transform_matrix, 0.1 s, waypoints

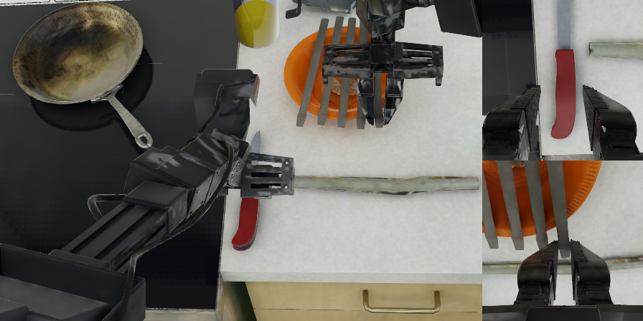R 477 -308 54, -10 4 -99, -53 -85 1, 12. L 459 -101 54, 36 -20 -91, -50 -87 -1, 41. Camera -12 0 854, 54 -12 -84, -40 -91 -13
right matrix: 0.842 -0.531 -0.096 0.477 -0.530 -0.847 0.045 -0.308 -0.105 0.013 -0.994 0.054; gripper: 0.012
left matrix: 0.793 -0.495 0.356 0.459 -0.455 -0.869 -0.195 -0.101 0.406 -0.007 -0.914 0.054; gripper: 0.041

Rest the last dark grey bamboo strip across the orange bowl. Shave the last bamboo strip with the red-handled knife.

right matrix: 0.842 -0.532 -0.092 0.477 -0.530 -0.847 0.043 -0.313 -0.101 0.012 -0.995 0.053; gripper: 0.000
left matrix: 0.784 -0.492 0.378 0.462 -0.443 -0.871 -0.213 -0.106 0.434 -0.001 -0.901 0.071; gripper: 0.042
